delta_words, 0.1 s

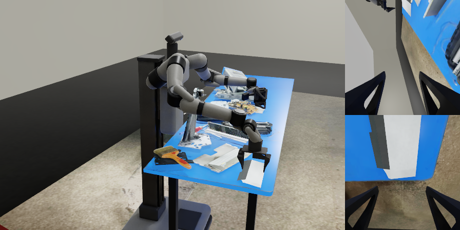R 350 747 1375, 1 100 -2, 94 -1 -35, 88. L 537 650 1987, 13 25 -96, 4 96 26, 63. Base. Camera 830, 0 34 94, 100 0 0

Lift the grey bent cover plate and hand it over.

R down 22 away 1 tipaway 1 tipleft 2 open 2 L right 0 close 1
